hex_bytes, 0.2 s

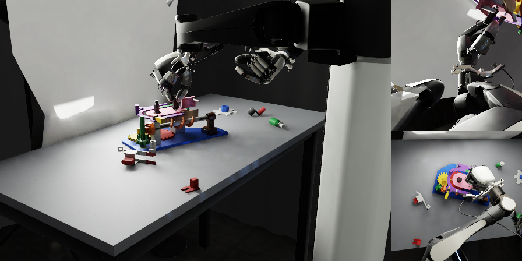R 145 260 1519, -100 -7 1, -4 40 -92, 30, tips -12 -100 80, -12 -44 85, -23 -74 14, -41 -74 7, -58 -73 -5. L -69 367 1463, 7 99 -8, -94 10 34, 10, tips 14 -89 75, 14 -53 75, 18 -72 14, 35 -73 4, 53 -71 -3. Camera 492, 0 31 95, 100 0 0

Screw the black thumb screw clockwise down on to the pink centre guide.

800800800800800800A238008008008008008008008008008008008008008008008028058057F78269B4F06800800800800800800800800800800800800800800800
